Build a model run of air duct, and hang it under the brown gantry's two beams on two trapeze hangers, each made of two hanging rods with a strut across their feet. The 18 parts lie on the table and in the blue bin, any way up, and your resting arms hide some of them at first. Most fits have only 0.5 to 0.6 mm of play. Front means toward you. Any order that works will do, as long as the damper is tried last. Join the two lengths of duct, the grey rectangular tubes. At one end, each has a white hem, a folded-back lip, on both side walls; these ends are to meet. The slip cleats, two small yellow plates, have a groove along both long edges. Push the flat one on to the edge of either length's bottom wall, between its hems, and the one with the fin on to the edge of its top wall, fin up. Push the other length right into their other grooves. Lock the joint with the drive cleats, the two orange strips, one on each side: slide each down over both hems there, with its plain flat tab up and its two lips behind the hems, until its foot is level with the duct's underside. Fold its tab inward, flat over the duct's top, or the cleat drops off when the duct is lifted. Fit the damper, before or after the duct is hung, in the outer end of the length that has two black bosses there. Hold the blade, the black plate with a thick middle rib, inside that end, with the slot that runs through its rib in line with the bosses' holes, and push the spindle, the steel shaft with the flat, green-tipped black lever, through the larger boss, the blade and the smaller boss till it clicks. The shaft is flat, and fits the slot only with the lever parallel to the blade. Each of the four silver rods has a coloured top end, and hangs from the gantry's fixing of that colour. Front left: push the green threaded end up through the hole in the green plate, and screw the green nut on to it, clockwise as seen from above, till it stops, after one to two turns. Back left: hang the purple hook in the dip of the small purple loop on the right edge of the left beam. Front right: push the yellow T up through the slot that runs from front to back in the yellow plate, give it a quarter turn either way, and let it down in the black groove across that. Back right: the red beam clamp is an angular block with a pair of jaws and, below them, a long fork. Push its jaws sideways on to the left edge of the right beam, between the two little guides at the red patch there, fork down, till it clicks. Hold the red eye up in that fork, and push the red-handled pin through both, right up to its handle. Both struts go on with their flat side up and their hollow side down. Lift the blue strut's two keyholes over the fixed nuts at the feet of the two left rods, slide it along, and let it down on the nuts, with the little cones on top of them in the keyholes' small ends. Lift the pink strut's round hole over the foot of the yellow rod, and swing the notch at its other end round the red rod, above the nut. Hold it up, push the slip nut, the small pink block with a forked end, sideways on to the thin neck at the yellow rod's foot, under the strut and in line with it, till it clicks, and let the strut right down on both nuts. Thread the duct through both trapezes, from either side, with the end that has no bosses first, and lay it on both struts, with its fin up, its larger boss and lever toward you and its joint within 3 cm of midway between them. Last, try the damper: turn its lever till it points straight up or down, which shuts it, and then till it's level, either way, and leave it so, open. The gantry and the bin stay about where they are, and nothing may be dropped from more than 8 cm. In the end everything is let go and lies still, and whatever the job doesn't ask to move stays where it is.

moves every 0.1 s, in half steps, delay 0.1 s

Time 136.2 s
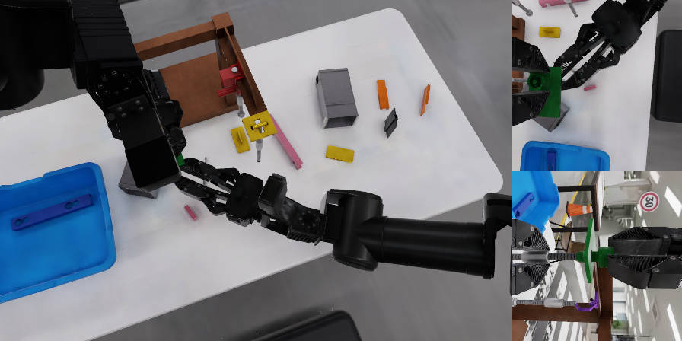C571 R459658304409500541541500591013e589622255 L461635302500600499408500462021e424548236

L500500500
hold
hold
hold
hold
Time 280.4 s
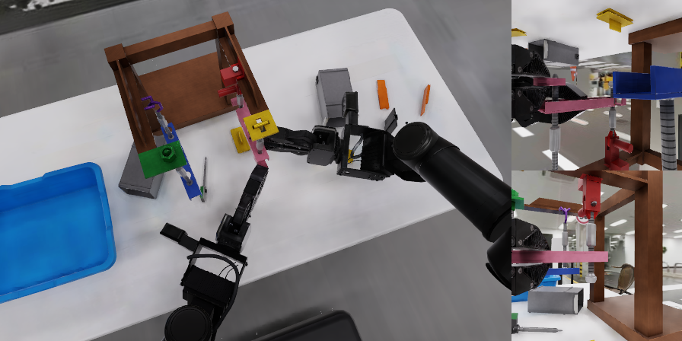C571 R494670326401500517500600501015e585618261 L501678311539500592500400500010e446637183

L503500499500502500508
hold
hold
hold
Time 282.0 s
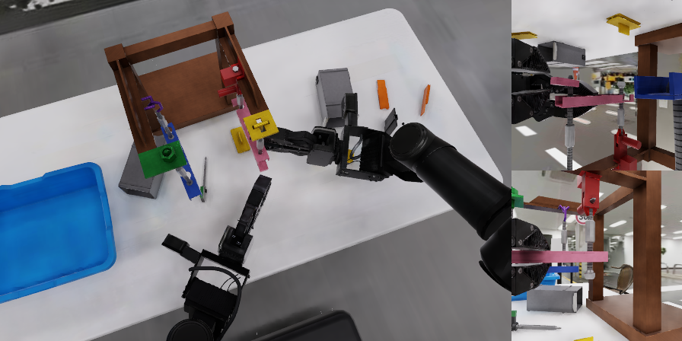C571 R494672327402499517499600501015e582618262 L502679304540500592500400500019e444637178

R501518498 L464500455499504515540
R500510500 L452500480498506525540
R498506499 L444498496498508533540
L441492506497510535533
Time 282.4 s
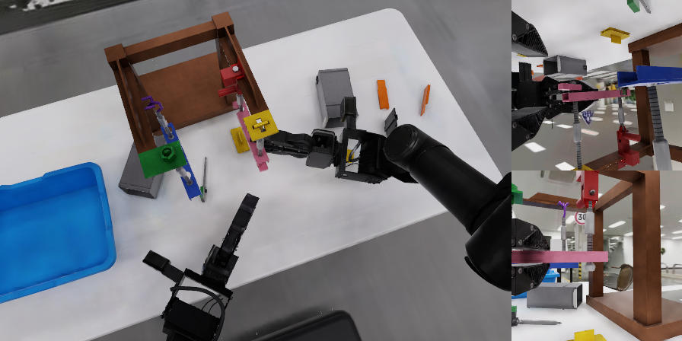C571 R494674327402499518499600500015e577617264 L494680296543507590514401502065e435633170

L441492508498510537521
L443492507498510537508
L444494505497512535500
L443492507499512535500
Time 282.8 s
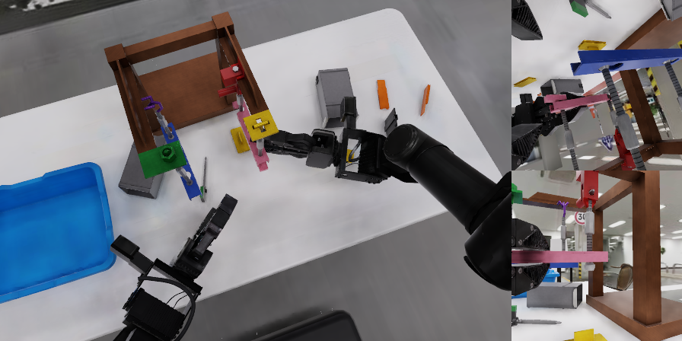C571 R494675327402499518499600500015e577617264 L482680297546522586540408502093e422627171

L441492508498510537500
L443494507498510537500
L443494507498510537500
L443494507496510537500
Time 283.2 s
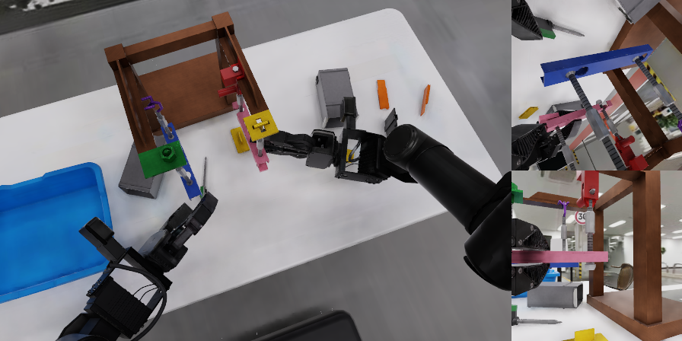C571 R494675327402499517499600500015e577617264 L470679298545536582563422500093e413619173

L443492507499512535500
L441492506499512535500e475472506
L439496505496510537500e479474506
L440492510498508537500
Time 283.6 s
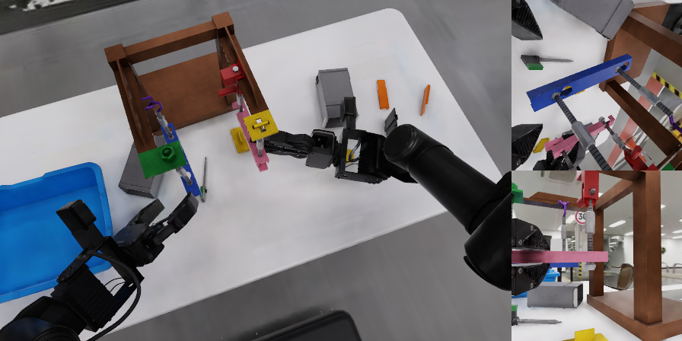C571 R494675327402499517499600500015e577617264 L458679298540550577581442495093e406612175

L440492510498510537500
L443494513499512535500
L441496521498510537500
L443502534496508537500
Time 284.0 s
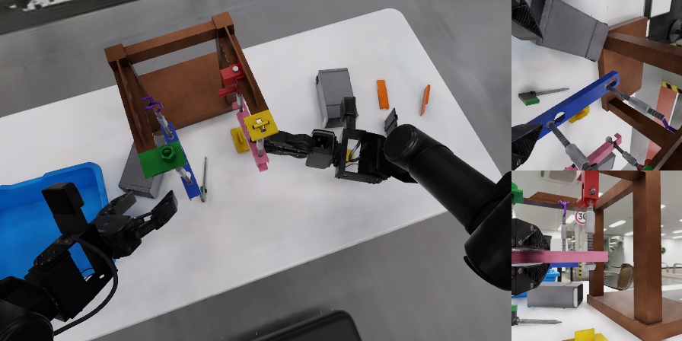C571 R494675327402499517499600500015e577617264 L446679300531561573593465489093e403607179

L450502543498508533500
L468500534499506521500
L476500528499504515500
L479504527499504515500
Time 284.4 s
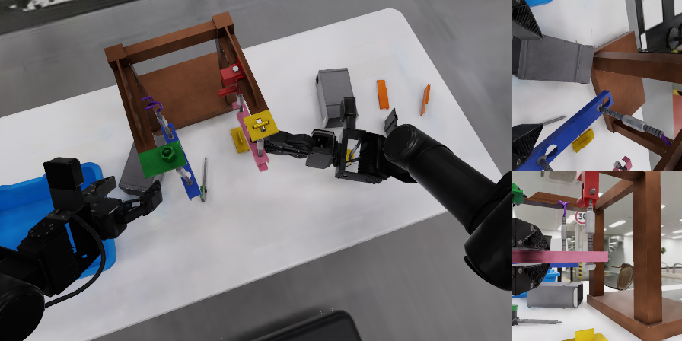C571 R494675327402499517499600500015e577617264 L438680307522567571597484484093e402605186

L481502527499504515500
L482504522498504512500
L488502517499502508500
L489500513500502506500
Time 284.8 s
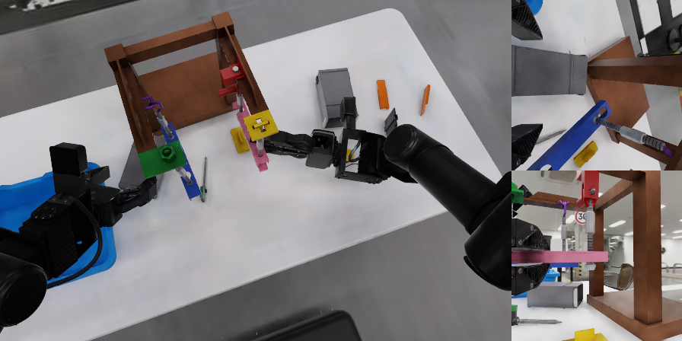C571 R494675327402499517499600500015e577617264 L434680312518570569598493481093e404605191

L490502511500502506500
L489502513500500506500
L492502512500502506500
L490502511500502506500
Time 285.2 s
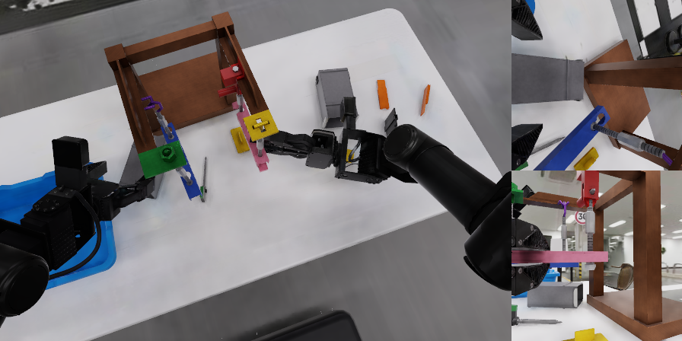C571 R494675327402499517499600500015e577617264 L432681314516571569598497480093e404605193

L494500506
hold
hold
hold
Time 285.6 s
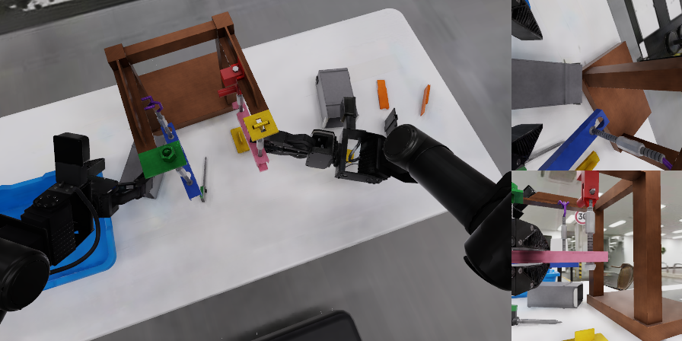C571 R494675327402499517499600500015e576617264 L432681315515571569598499480093e404605195

R500504500
R500506500
R500510500
R502512501
R499512502
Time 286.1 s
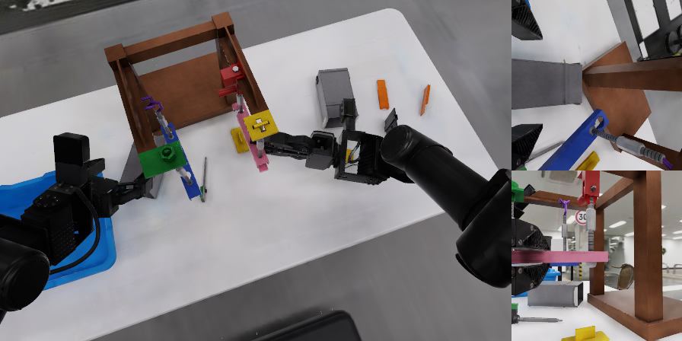C571 R494676326402499517499600500015e573616265 L431681315515571569598499480093e404605195

R499512504
R501510503
R502510501
R501508503
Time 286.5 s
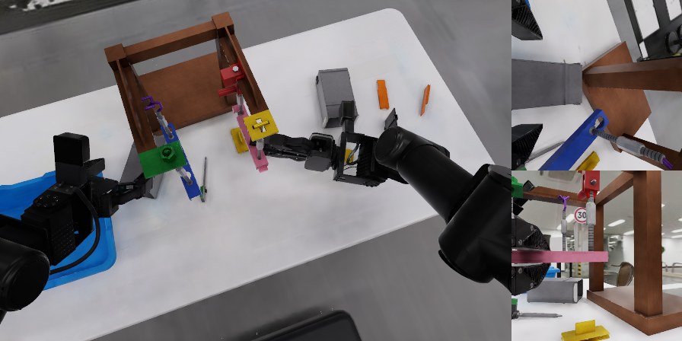C571 R494678326402500518500600500015e567615266 L431681315515571569598499480092e404605195

R499504502
R499504502
R499504502
R499504502
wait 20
R501498498501500498490
R501498498503502499490
R501496498503502499514
R501498498501502498510e557520479
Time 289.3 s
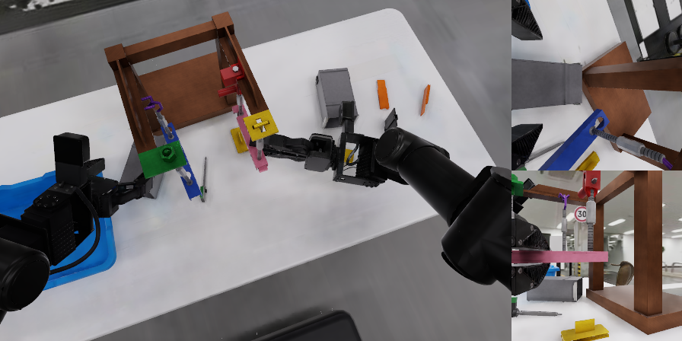C571 R494679327402501519501600501015e569615266 L431681315515571569598499480092e404605195

R502496494502498501507
R496494499
R499496502
hold
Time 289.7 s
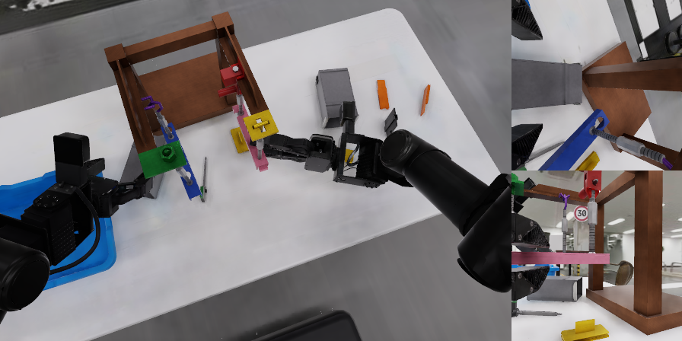C571 R494678326402501518501600501023e575617264 L431681315515571569598499480092e404605195

hold
hold
hold
hold
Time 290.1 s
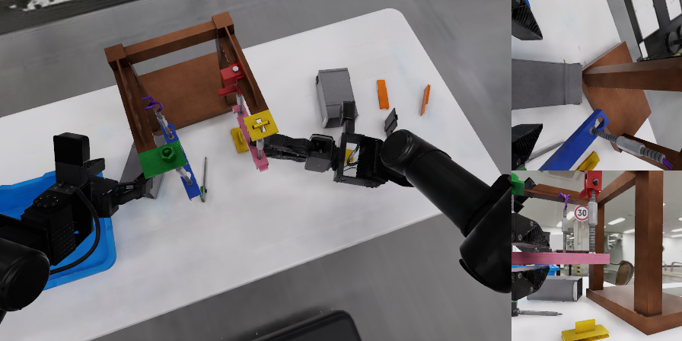C571 R494678326402501518501600501023e576618263 L431681315515571569598499480092e405605195

hold
R509500497 L501508504
R520500496 L504516508
R543502491498502499500 L507532517
R557502487 L508546526
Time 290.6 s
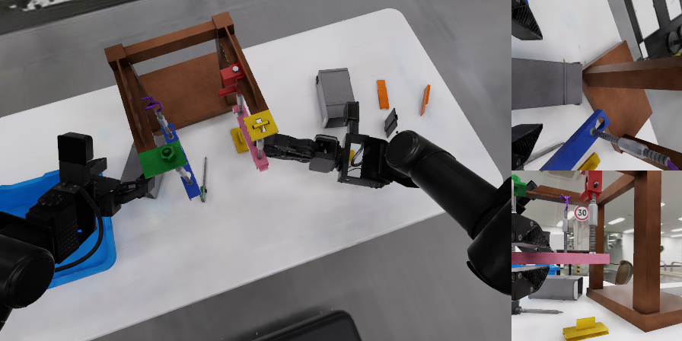C571 R497678326402501519501600501023e580618262 L432683317515571569598500480092e406607196

R559508488497500489540 L510550528500498500500
R547508492495500477540 L506548527
R539500498495500471540 L505536523
R533502496494500467536 L500526519
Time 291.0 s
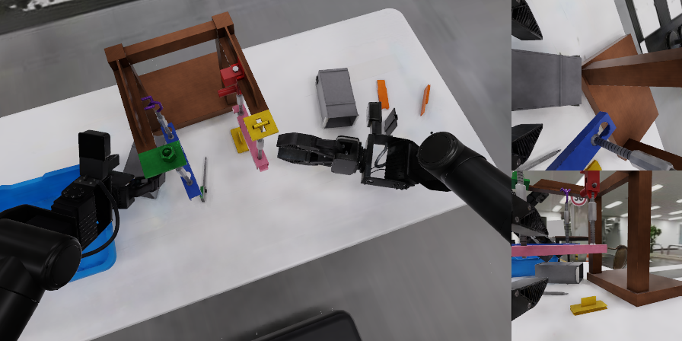C571 R508681325403515520514599498057e595618257 L434692322514571569598500480092e412611202

R530500499494500467525 L499516516
R530502497492500466514 L500514513
R532502500492500466505 L500508506
R532504500495498465500
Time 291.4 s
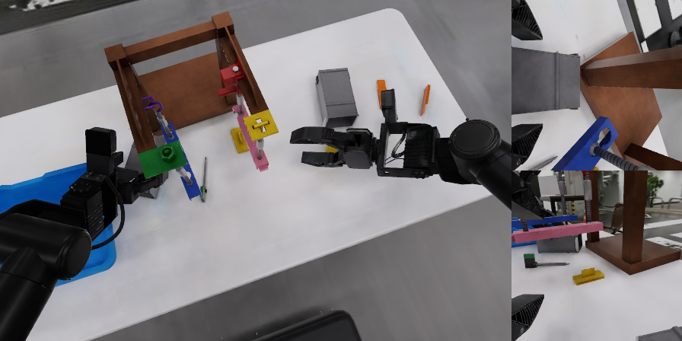C571 R516682325411541519540591491087e607615254 L435696325514571569598500480092e415612206

R532504500495498465500
R529502501492500466500
R530504504493502464500e506494502 L499500502500500500460
R532502506495500465500e501496504 L499500502500500500460
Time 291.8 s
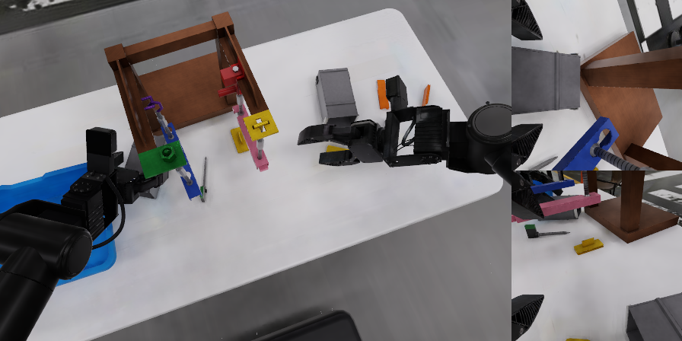C571 R523685324426566516564576486087e611612254 L435696325514571569598500480089e416612206

R530500506494500467500 L500500500500500500460
R528502505495500465500 L501500498500500500460
R528502505495500465500 L500500500500500500460
R528504503492500466500 L498500499500500500460
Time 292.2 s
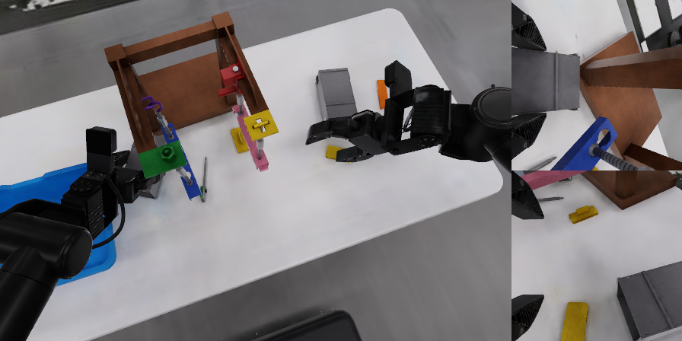C571 R531686325447584512582554482087e610610256 L435696326514571569598500480072e416612206

R528504505492500466500
R528506505493500464500
R528506505495500465500
R522504503495500469500
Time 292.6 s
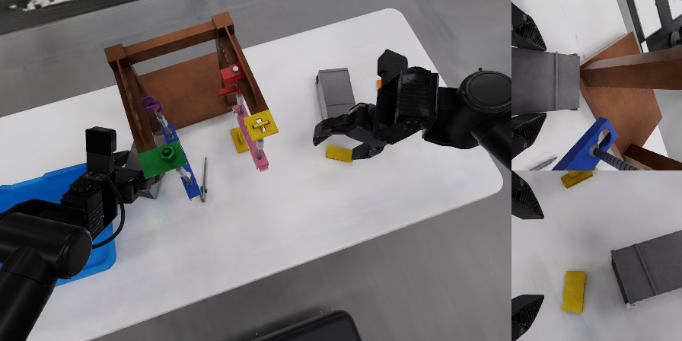C571 R539688326472596507594529480087e607609260 L435696326514571569598500480072e416612206

R514504502496502480500
R512504502495502484500
R516504501495500484500
R511502504497500484500
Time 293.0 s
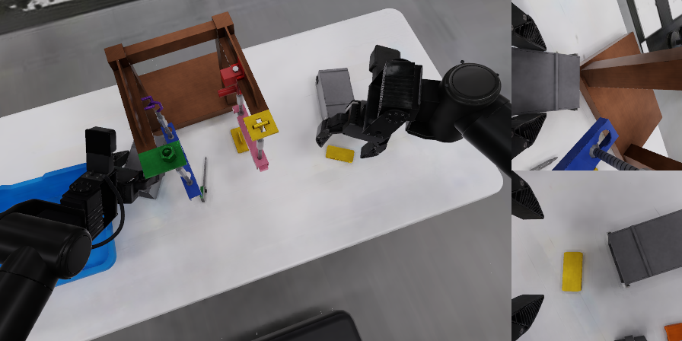C571 R543688326488599504597512478087e602609263 L434696326514571569598500480072e416612206

R512504502497500484500
R506504500497500489500
R508504501499500489500e495484515
R512504502498500487500e494480517
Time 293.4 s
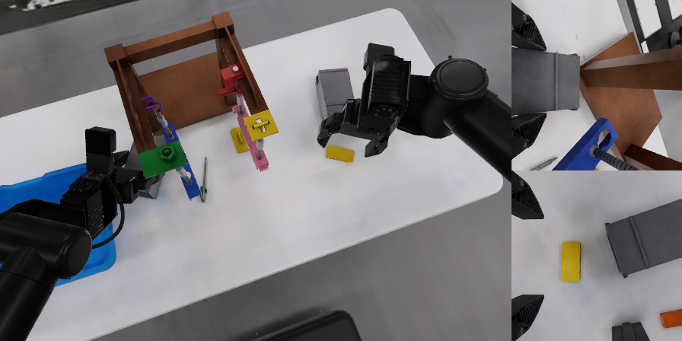C571 R545689326498600502598502478087e599608265 L434696326514571569598500480072e416612206

R510502503499500491500
hold
hold
hold
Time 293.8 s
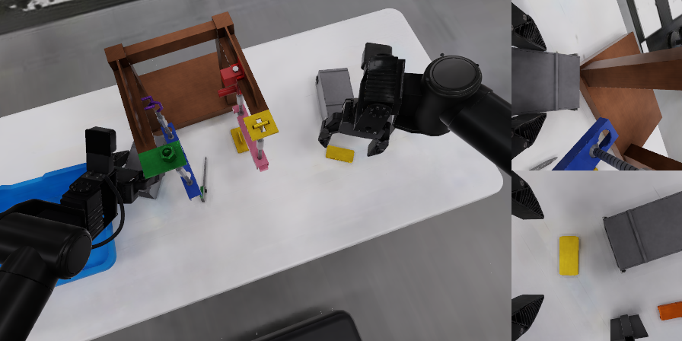C571 R547689326503600501597498478087e599606267 L435696326514571569598500480072e415612206

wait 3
L501488498
L499474497
L500456487500504500490
L502444480500508500490
L512460462499518502490
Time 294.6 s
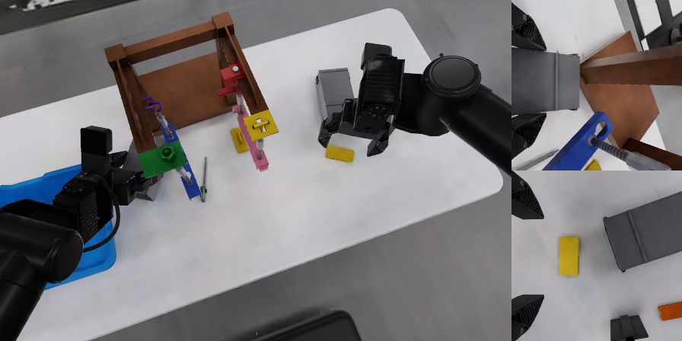C571 R547689326503600501597498478087e599606267 L435690323516571568598500478072e412610203

L524482445497528501490
L521498448497524501490
L521500450497522501490
L528500440497528501490
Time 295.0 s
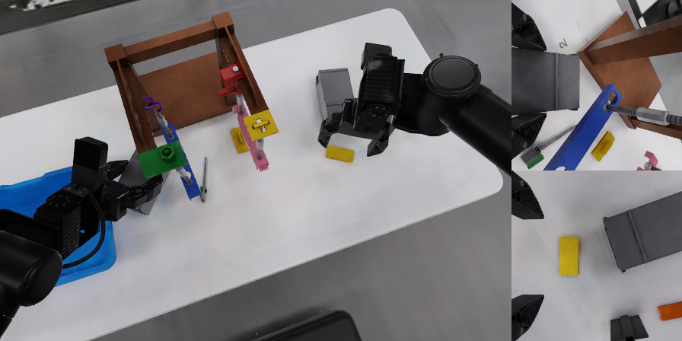C571 R547689326503600501597498478087e599606267 L438686313526572564593500462072e405605197

L522502444497524501490
L522502444496524501490
L527502437496528501490
L521500448497524501490e488492473
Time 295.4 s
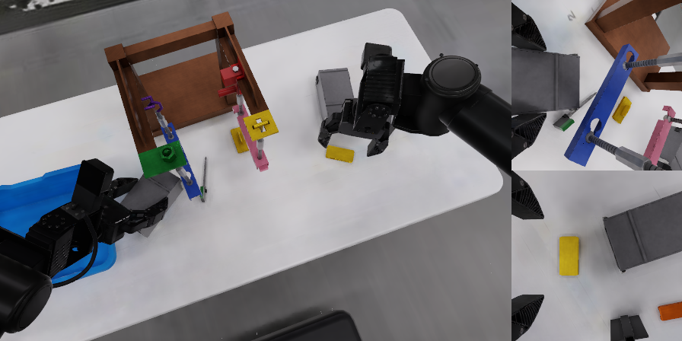C571 R547689326503600501597498478087e599606267 L444687300538574556583499445072e401602191

L524498447500524500490e490494473
L527500437498528499490
L521504444496524501490
L528502448497526501490
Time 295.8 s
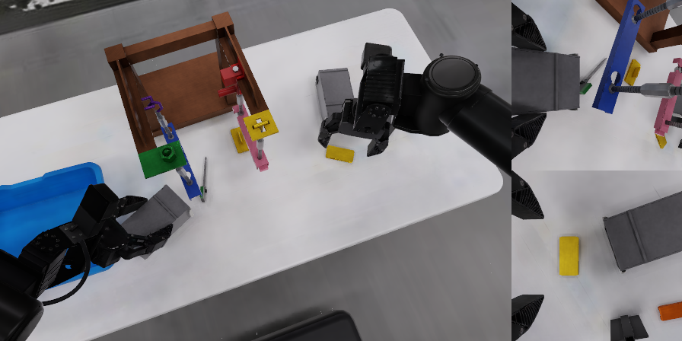C571 R547689326503600501597498478087e599606267 L448687288547575546571499430072e399599186

L535498446500530500490
L526500460498522499490
L539504477500520500490
L559504486503526499490
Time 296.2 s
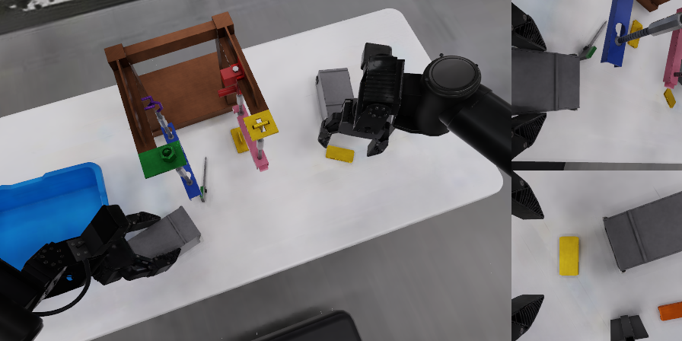C571 R547689326503600501597498478087e599606267 L454688278555576536557498418072e398598184

L553502492501520496490
L546504507503514497490
L553508517505516497490
L564506517504518495490
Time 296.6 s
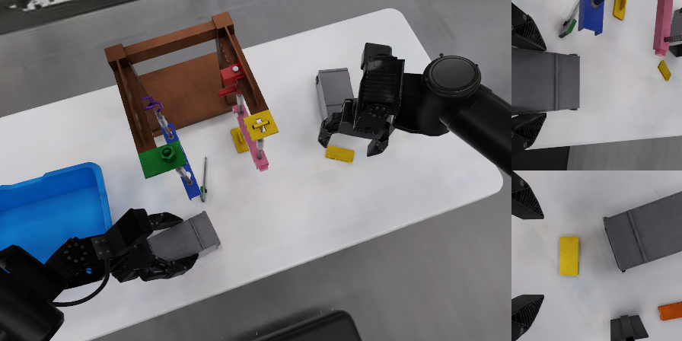C571 R547689326503600501597498478087e599606267 L466689278561574529544499410072e400601188

L539506515503512499490
L529508514503508499490e518522516
L528510511503506499490e518522514
L529510509501506498490
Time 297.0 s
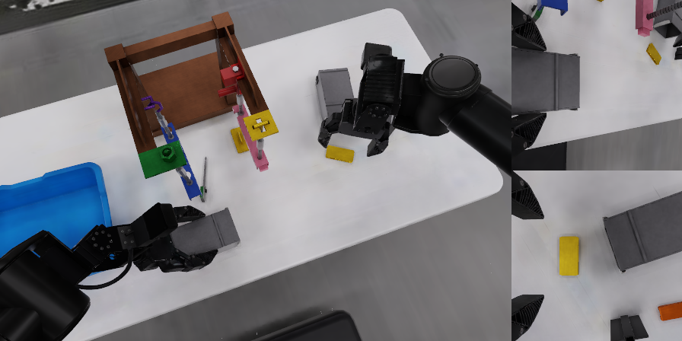C571 R547689326503600501597498478087e599606267 L475690280565572524536500407072e404605193

L520508509
L516506509501504498490
L512504508
L506504506
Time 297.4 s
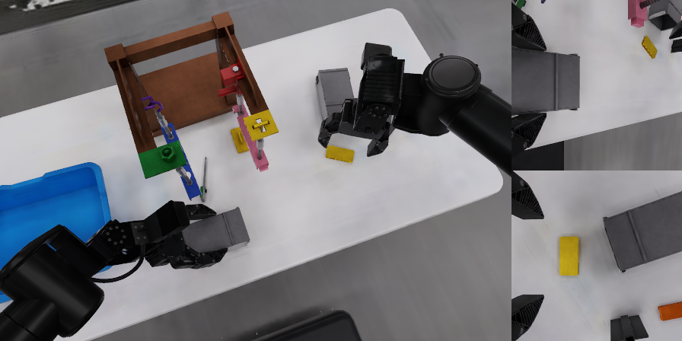C571 R547689326503600501597498478087e599606267 L479692281566571522532499405072e407608196

L503506505
L501512504
L501514503
L500512500
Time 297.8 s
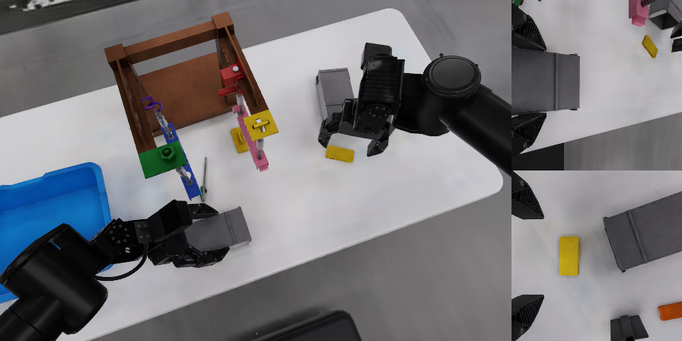C571 R547689326503600501597498478087e599606267 L480694282567571522532500405072e408609197

L499506502
hold
hold
hold
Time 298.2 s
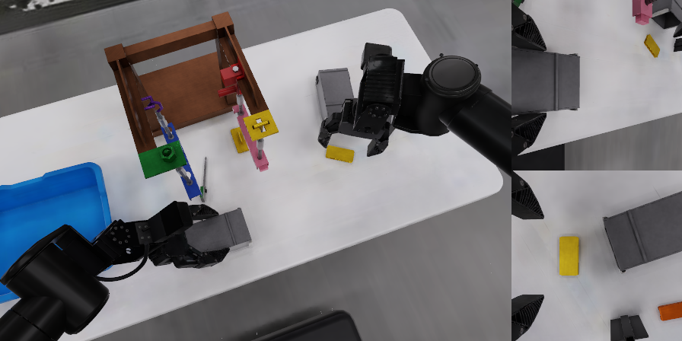C571 R547689326503600501597498478087e599606267 L480695281567571522532500405072e408609197

hold
L501502503
L502506501502502501490
L503508499
L503508499
L503508499
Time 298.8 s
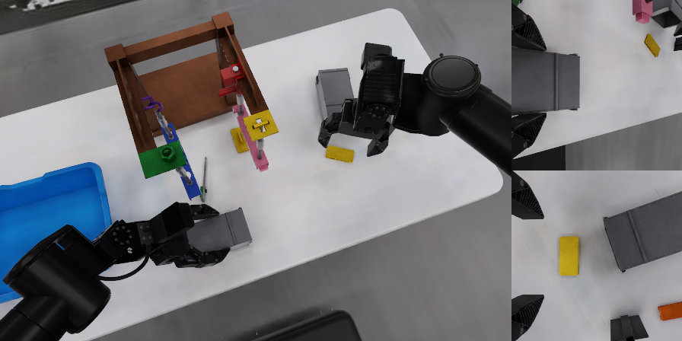C571 R547689326503600501597498478087e599606267 L480696282566571522531501405072e409610197

L502506501
L501506498
L499506497
L500500500
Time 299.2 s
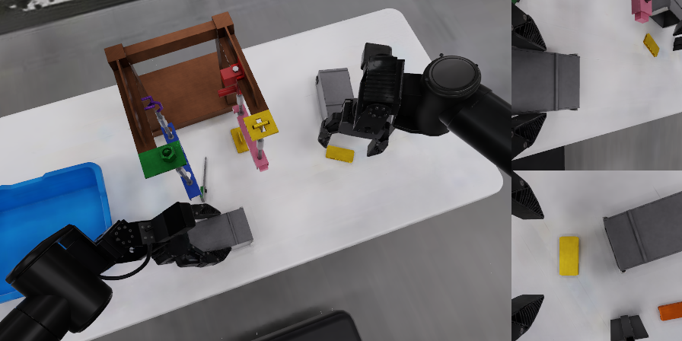C571 R547689326503600501597498478087e599606267 L481696282567571522531501405072e409610197

hold
hold
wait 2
R500508500
R500516500
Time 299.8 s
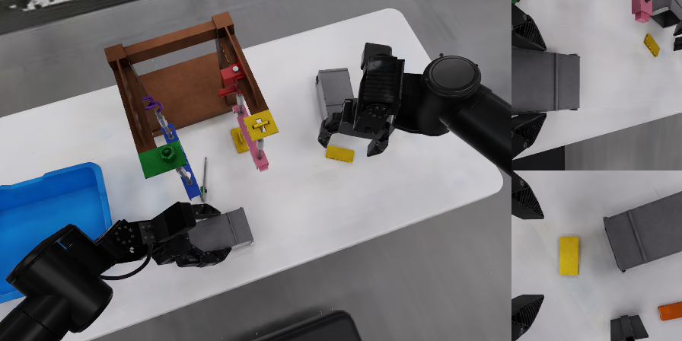C571 R547690327503600501597498478087e598606267 L481696282567571522531501405072e409610197

R502538501
R504552501497498501500
R505538497
R506530502
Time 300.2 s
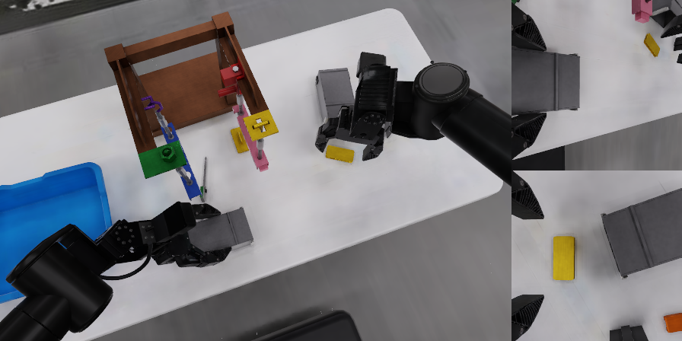C571 R547697327502600500598499478087e595607268 L481696282567571522531501405072e409610197

R499532502
R503532499
R503520499
R503516499
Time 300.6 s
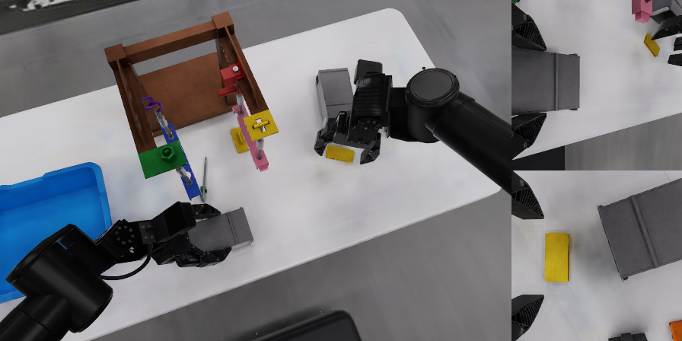C571 R547703327502600500598499478087e592608268 L481696282567571522531501405072e409610197

R501516498
R503516499
R503514499
R502514501
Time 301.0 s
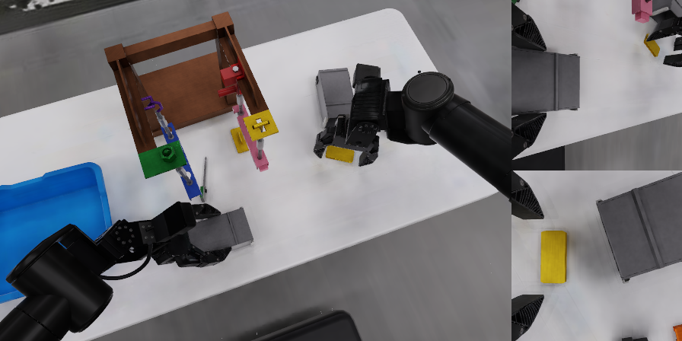C571 R547706327502600500598499478087e591609268 L481696282567571522531501405072e409610197

R500514500
R501510498
R503506499500500500460
R503502499500500500460
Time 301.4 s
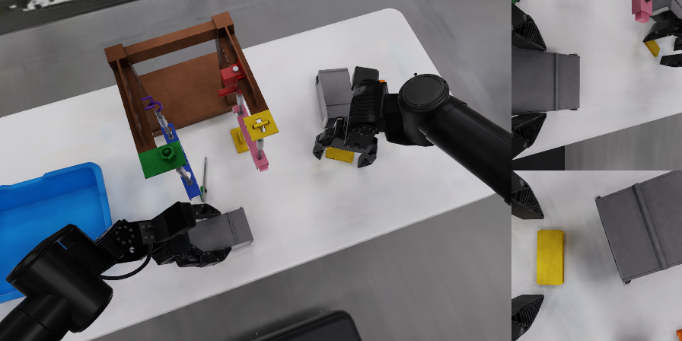C571 R547708327501600500598499478083e589609269 L481696282567571522531501405072e409610197

R503502499500500500460
R503502499500500500460
R503502499500500500460
R503502499500500500460
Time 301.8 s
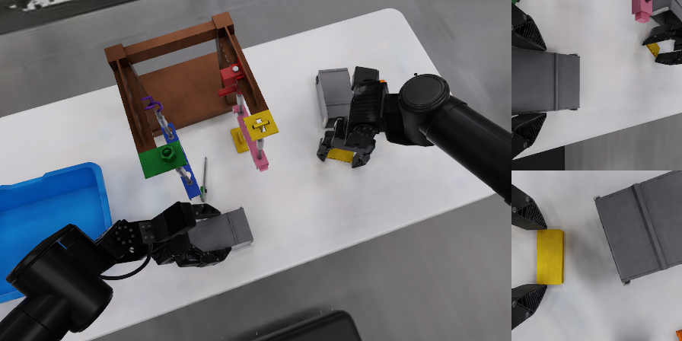C571 R547708327501600500598499478065e590609269 L481696282567571522531501405072e409610197

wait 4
R501490498
R501478496
R498456499502496501490
R498442499504494501490
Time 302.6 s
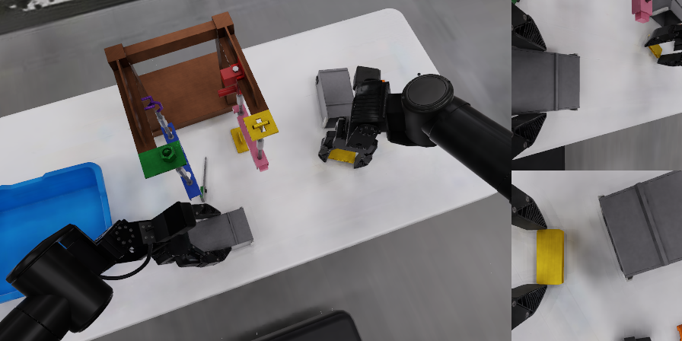C571 R547706326502600500598498479065e592609268 L481696282567571522531501405072e409610197

R499456496508482502490
R503476490509472505490
R505490485507466504490
R509496484508464502490
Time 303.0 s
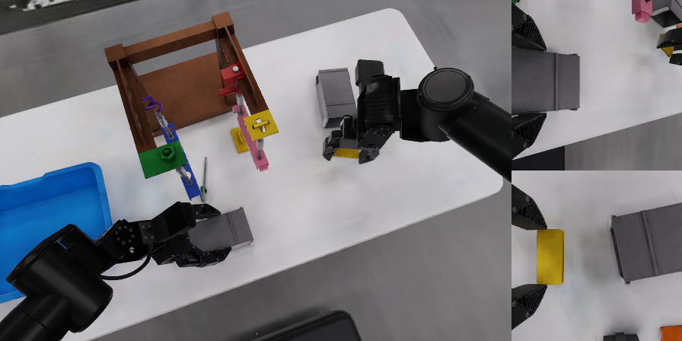C571 R548699325499600505600501493065e599606266 L481696282567571522531501405072e409610197

R508496484508462502490
R507496485508462502490
R507496485508462502490
R508496484510464503490
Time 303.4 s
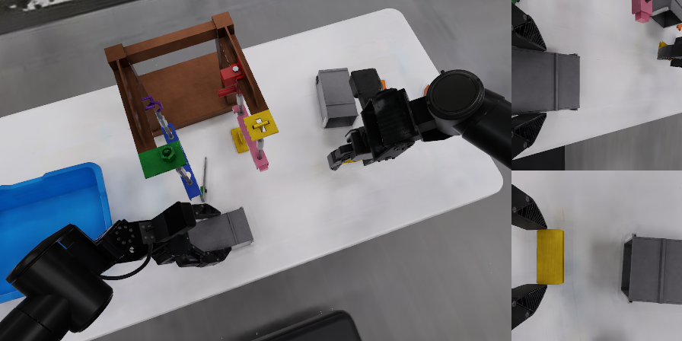C571 R550699321495599510598502521065e605604266 L481696282567571522531501405072e409610197

R508494484510464503490
R506496481508462502490
R506496481508462502490
R506496483508462502490
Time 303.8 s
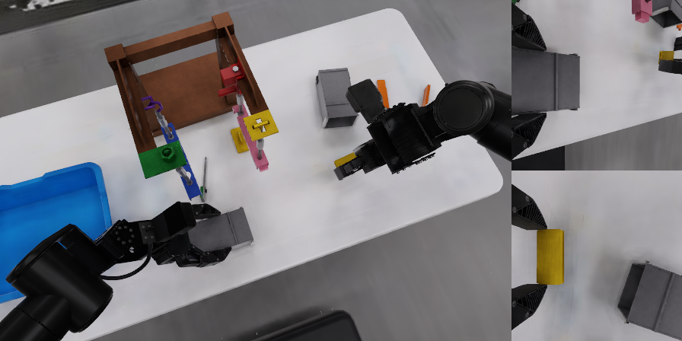C571 R552699318490598514588502547065e610600264 L481696282567571522531501405072e409610197

R502498482506462502490
R496498480506462502490
R487498477504464499490
R476500475505464497490
